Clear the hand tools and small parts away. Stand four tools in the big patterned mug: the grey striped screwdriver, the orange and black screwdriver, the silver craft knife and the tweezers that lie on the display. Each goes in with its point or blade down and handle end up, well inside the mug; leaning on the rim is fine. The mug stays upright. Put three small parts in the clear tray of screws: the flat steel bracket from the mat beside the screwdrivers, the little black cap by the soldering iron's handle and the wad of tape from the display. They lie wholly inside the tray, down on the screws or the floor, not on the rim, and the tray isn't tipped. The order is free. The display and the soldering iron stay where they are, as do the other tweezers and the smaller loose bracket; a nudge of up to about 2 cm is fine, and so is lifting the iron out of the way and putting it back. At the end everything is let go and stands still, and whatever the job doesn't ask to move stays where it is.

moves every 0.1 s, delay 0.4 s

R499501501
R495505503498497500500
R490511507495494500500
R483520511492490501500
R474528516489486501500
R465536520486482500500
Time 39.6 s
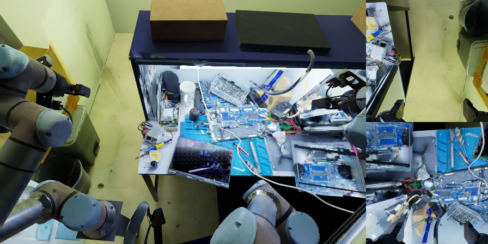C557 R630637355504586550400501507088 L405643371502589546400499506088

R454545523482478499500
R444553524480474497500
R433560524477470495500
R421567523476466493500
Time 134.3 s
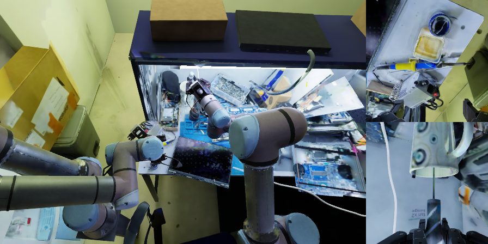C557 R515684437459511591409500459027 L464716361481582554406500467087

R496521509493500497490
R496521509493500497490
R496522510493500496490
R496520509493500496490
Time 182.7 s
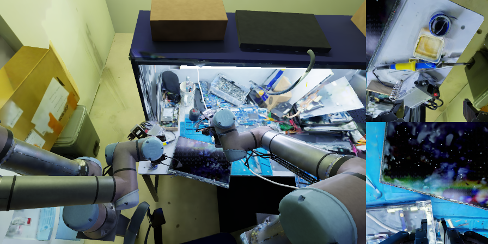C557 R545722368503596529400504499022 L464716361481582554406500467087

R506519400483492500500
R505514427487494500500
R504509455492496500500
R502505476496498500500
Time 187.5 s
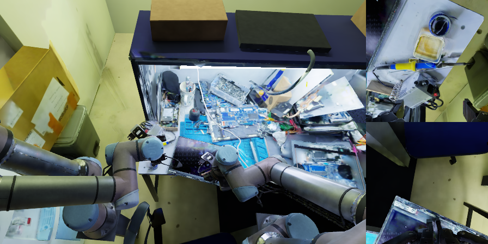C557 R545740318500600500401500484006 L464716361481582554406500467087

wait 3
R500487500
R500475500
R493457516507503500494
R486444531514507499494
R487452530513507499494
R489465524511506500494
R493478514507504500494
R496489507503502500494
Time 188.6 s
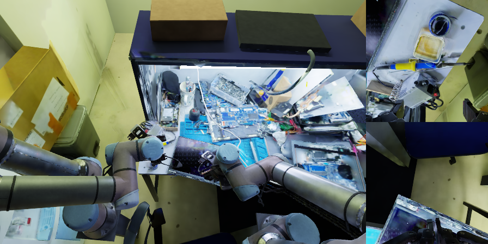C557 R544735319500600501401500484006 L464716361481582554406500467087

R498494504
R499497502
R499498501
hold
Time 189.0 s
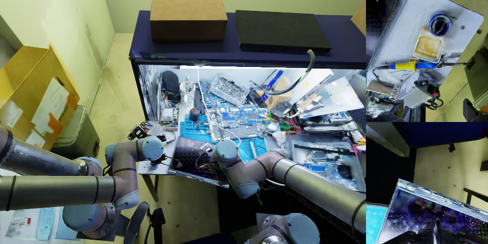C557 R542727325501599510401502489006 L464716361481582554406500467087

hold
hold
hold
hold
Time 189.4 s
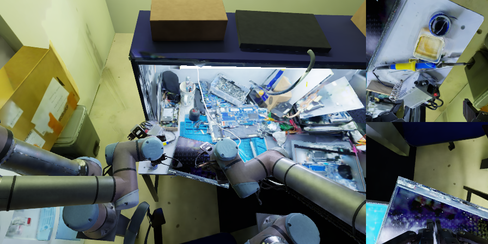C557 R541725326501599511400502490006 L464716361481582554406500467087

R500499511502501500494
R498493542507503500494
R498485589514508500494
R502476643522513500494
R503479627519511500494
R515476662525515499494
R515483623519512499494
R530481658524516498494
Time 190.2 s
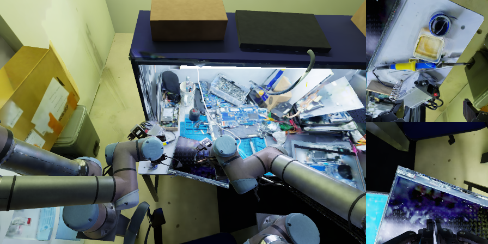C557 R541723335502599517400503493006 L464716361481582554406500467087

R527486621519513499494
R546485654524518498494
R539490617519514498494
R559491642524518497494
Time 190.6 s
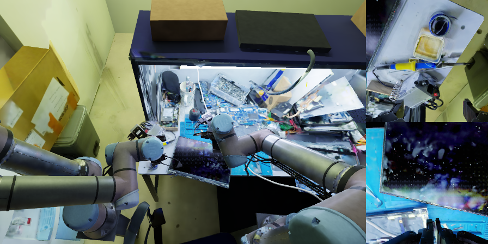C557 R543718370505594534400504505006 L464716361481582554406500467087

R548495607518514497494
R567496622522518496494
R553498590516514497494
R566501597519516496494
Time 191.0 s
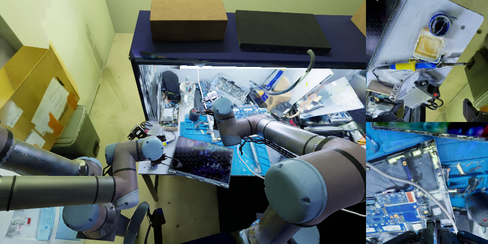C557 R552714403512586549402504518006 L464716361481582554406500467087

R569503590518516496494
R563504576516514497494
R547504554512510498494
R531503533507506499494
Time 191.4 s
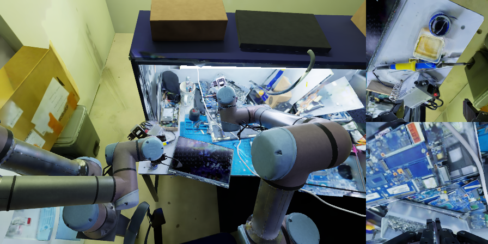C557 R565713427521578559404503530006 L464716361481582554406500467087

R517502517504503499494
R509501508
R505501504
R503501502
